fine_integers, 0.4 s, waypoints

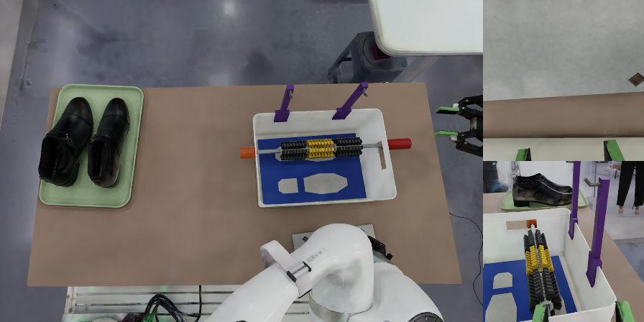R 538 -458 224, 18 97 -19, 98 -17 8, 50. L 285 -246 93, 37 -2 -93, -11 99 -6, 50. Camera 305 3 847, 23 -1 -97, -2 -100 0
53816,-45829,22437,-14549,-13153,-12900,5016,28478,-24635,9261,-1641,27619,-551,4988

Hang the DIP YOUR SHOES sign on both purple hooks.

53820,-45846,22433,-14538,-13153,-12894,4966,31421,-25139,5481,-1411,27813,167,5048
